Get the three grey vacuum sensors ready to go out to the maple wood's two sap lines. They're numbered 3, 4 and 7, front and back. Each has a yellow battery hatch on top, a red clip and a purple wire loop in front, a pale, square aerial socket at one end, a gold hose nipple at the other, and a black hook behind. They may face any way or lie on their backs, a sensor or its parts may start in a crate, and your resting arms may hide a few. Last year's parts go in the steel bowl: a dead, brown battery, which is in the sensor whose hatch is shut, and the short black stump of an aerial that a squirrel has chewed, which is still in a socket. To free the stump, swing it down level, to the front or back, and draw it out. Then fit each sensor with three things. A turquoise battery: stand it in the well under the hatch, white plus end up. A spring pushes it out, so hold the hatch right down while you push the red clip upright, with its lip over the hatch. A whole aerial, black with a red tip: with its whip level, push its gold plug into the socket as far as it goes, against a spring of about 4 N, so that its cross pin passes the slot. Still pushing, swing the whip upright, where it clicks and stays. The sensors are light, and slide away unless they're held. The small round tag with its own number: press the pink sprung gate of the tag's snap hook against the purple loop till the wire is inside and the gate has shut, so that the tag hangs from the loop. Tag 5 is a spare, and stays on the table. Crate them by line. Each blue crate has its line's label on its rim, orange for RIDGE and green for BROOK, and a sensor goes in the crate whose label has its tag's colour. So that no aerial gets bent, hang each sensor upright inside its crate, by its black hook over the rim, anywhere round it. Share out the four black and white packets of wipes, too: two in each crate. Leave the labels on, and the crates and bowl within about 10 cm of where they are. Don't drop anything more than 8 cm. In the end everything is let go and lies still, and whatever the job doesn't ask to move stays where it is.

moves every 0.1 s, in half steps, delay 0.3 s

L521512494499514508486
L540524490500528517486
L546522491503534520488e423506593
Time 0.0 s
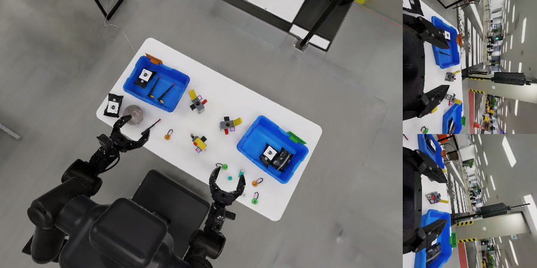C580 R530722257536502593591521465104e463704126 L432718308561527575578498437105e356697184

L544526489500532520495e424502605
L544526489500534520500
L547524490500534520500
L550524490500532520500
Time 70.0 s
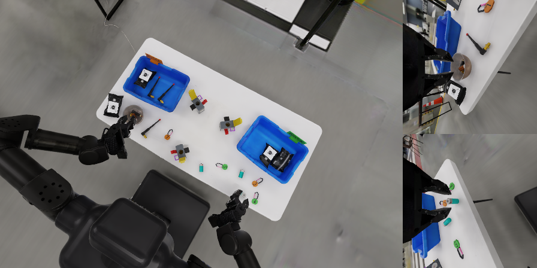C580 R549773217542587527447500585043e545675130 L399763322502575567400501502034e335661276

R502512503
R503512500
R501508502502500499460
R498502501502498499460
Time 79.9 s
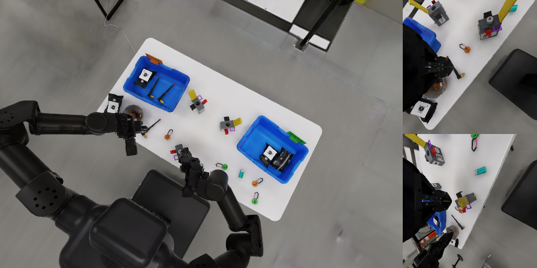C580 R473751274473583548406467505000e533707179 L423761302511599507401512489000e342658283

R522504496489526526500 L552496469463494498500e542530523
R521506494488526527500 L550498467463494498500e543536520
R521506494488526527500 L548502461463494498500
R520506493486526525500 L547506460463496500500
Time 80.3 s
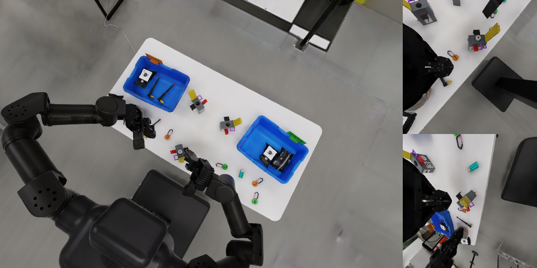C580 R477750274467581549417451525000e533708173 L434760294514597479402510482000e351661290

R520508490485524526500 L548508461461496502500
R519510488485524526500 L547514462461496502500
R519510488486526525500 L542520463461496502500
R515510486485524526500 L523514478478498501500
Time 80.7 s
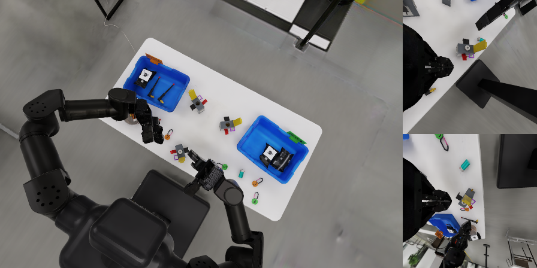C580 R481751273460578548434439544000e532708167 L444760286516587454403505476000e361668294

R514510485483524528500 L505508494
R514512485484524525500
R510514480482522523500
R507514480481522524500
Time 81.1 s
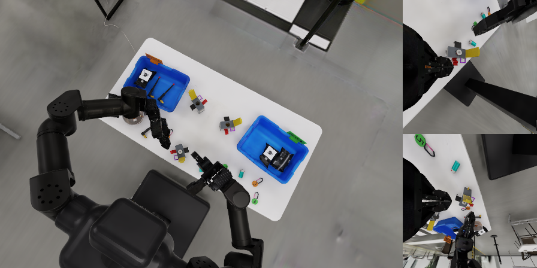C580 R484752271453574548456433560000e530709161 L451762280516576437403499474000e371675296

R506514478482522526500
R502512479480522527500
R499512478479522526500e472512476
R496512481481520524500e470512477
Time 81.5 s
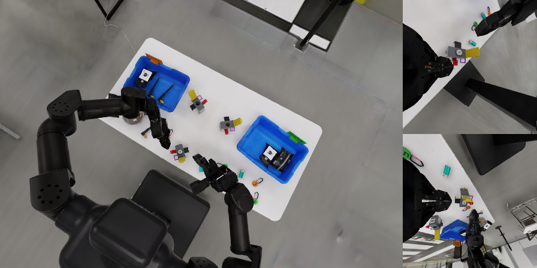C580 R486753268448571547479436574000e528710156 L451762280516576437403499474000e371675296

R491510482480520527500
R491510482479522526500
R488510481478520524500
R486508481478518527500
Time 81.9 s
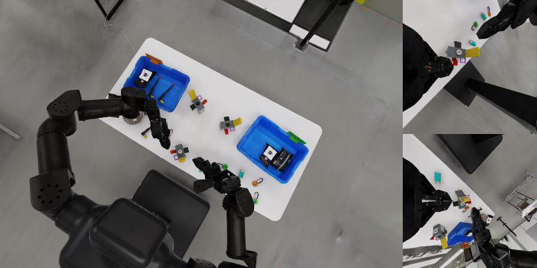C580 R486755264441567546503445584000e523711152 L451762280516576437403499474000e371675296

R487506482478518527500
R485508484476518525500
R484506485478518524500
R488504491488510514500
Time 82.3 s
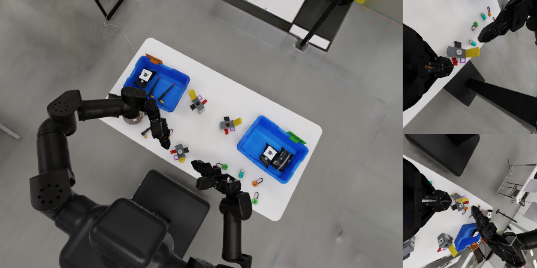C580 R484757261436563544524462589000e518713148 L451762280516576437403499474000e371675296

R491504492487508512500
R488502491482512516500
R488502491486512515500
R486502491486510515500
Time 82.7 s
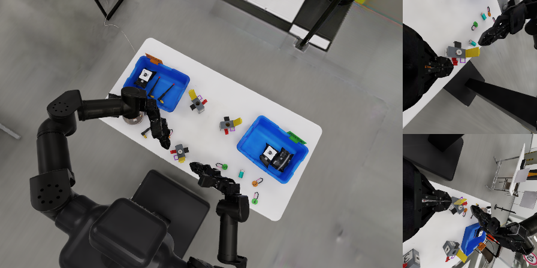C580 R481758258432559543538478590000e514714146 L451762280516576437403499474000e371675296

R487504490483510518500
R486502491483510518500
R494502495490506510500
R496500498
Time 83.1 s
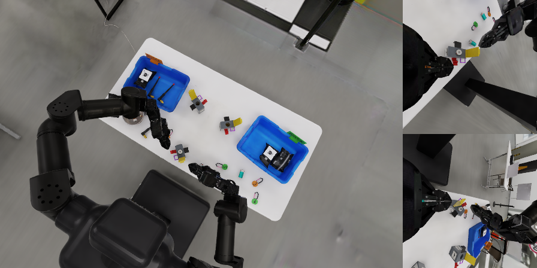C580 R479758257428556542547495588000e511715146 L451762280516576437403499474000e371675296

hold
hold
R486508505
R473516510
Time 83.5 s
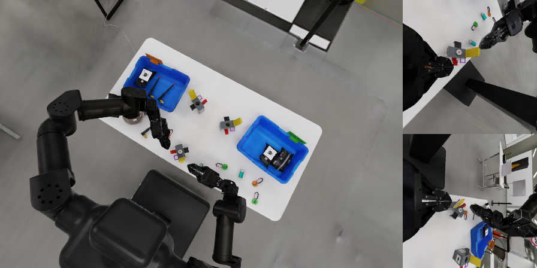C580 R478759256427554542550500587000e509716146 L451762280516576437403499474000e371675296

R466520515
R466520515499500498500
R475506526
R480492540
R484484545
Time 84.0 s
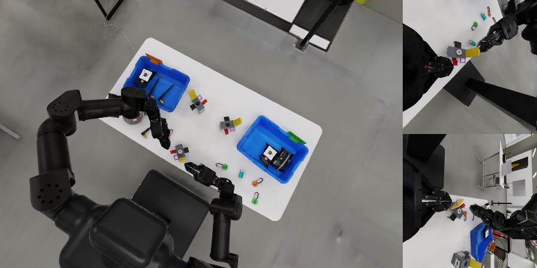C580 R474762258427555542550501587000e507717148 L451762280516576437403499474000e371675296

R479484538
R476486535
R476490531
R483494520
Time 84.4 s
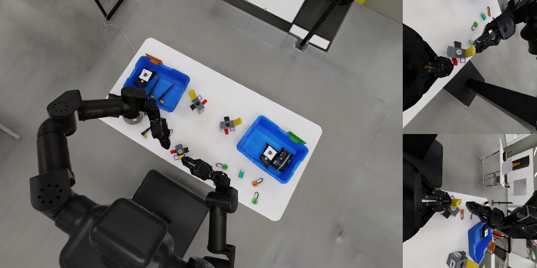C580 R470760266428555542550501586000e506719155 L451762280516576437403499474000e371675296

R491508512e513498510
R497518510e518496507
R499520506
R499516506
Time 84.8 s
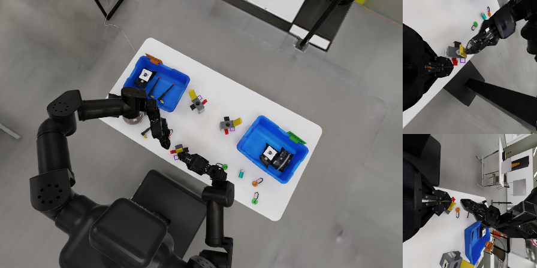C580 R466759272427555542550500587000e505720160 L451762280516576437403499474000e371675296

R499516506
R501514504
R500514503
R500516500
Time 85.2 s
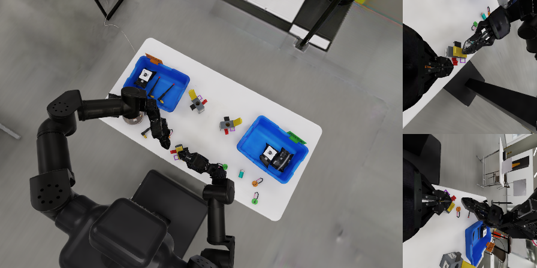C580 R466762273427555541550500587000e507720162 L451762280516576437403499474000e371675296

R500512500e513496498
R500512497e513496498
R501512494
R502512496
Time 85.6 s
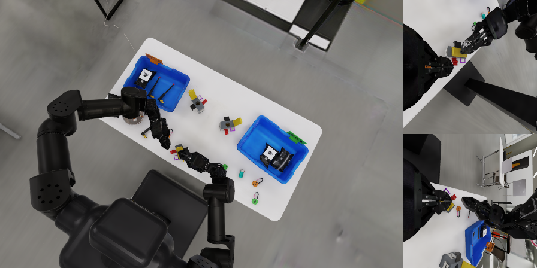C580 R466763274427554542550500587000e507720162 L451762280516576437403499474000e371675296

R502512496
R501512494
R501512494
R502512496
R504512495
R502512493
R501512494
R502512496
R502510496
R501510494 L501522494
R501510494 L500546487
R502510496 L500558480
R502510496 L498556481
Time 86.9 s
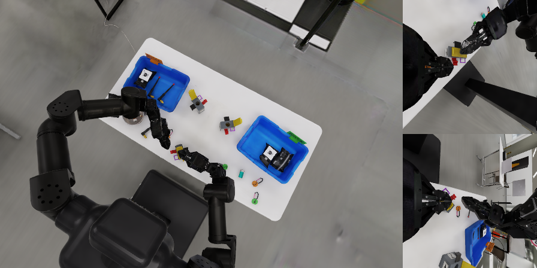C580 R466763274427554542550500587000e509720163 L451763280517576438404499474000e372675296

R501510494 L500534487
R501510494 L505506494
R501510494 L511492504
R501510494 L514484505
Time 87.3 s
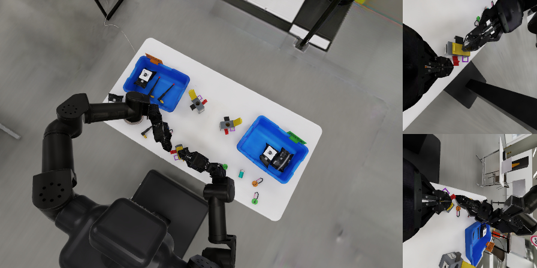C580 R466763274427554542550500587000e509720163 L451773277517576438404499474000e375679295

R501510494 L515480504
R501510494 L513478500
R501510494 L512478499
R501510494 L514478495
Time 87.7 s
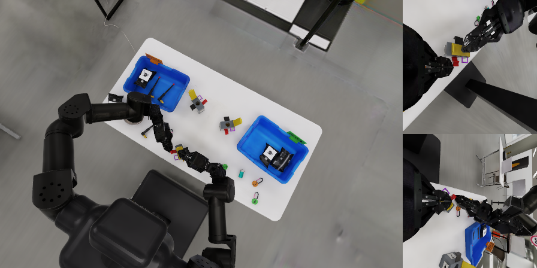C580 R466763274427554542550500587000e509720163 L452772277516576438404499474000e376680295

R501510494 L516478491
R502510493 L517478490e496502498
R502510493 L516480491e496502498
R501510494 L514486492
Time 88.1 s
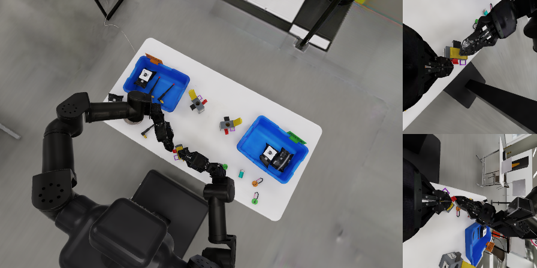C580 R466763274427554542550500587000e509720163 L455769277516577438404499473000e375678295

R501512494 L511488492
R501512494 L510490493
R501512494 L511490494
R501512494 L511490494
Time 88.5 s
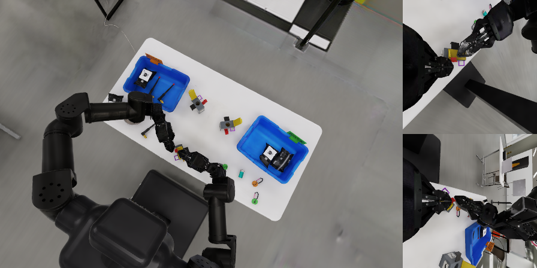C580 R466763274427554542550500587000e509720163 L455767276515577438404498473000e375679295

R501512494 L511490494
R501512494 L511490494
R501512494 L511490494
R501512494 L511492494
R501512494 L509492496
R501512494 L509492496
R501512494 L509492496
R501512494 L509492496
R501512494 L509492496
R501512494 L509492496
R501512494 L509492496
R501512494 L491480502
R500512493 L473470508
R502512493 L460478520502488503500
R504510495 L460488523503476508500
R504510495 L466494521504470512500
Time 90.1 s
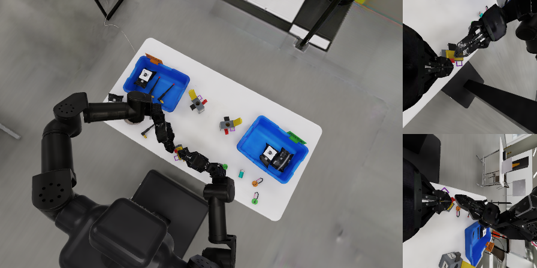C580 R466763274427554542550500587000e509720163 L454763276517576437403500474000e372677295

R504510495 L470498520505466514500
R504510495 L473498520505466514500
R504510495 L471498522504466515500
R504510495 L474498522502464513536
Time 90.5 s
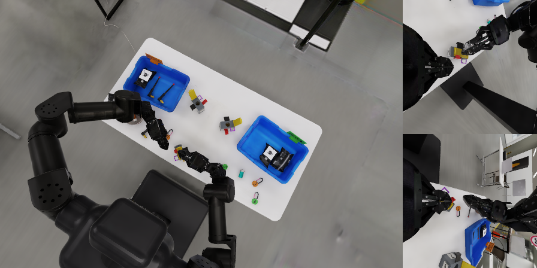C580 R466763274427554542550500587000e509720163 L449761280524578442410495457000e363672293

R504510495 L474500522504464512536
R504510495 L472502523505464514529
R504510495 L472502523504466515512
R504510495 L474500525504466515500
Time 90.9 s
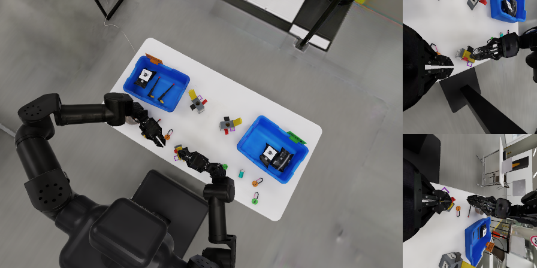C580 R466763274427554542550500587000e509720163 L445760284531582451425489435016e354668290

R504510495 L474502525505464514500
R504510495 L475502524504464512500e478496484
R504510495 L472502523502466513500e482498486
R504510495 L472506523502464513500
